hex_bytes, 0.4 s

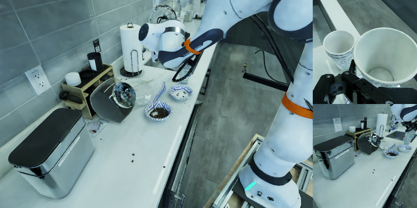R 161 420 855, 62 61 50, 64 -2 -77, 83. Camera 650, 0 64 77, 100 0 0

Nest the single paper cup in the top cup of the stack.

8377E58377E081481D0E5
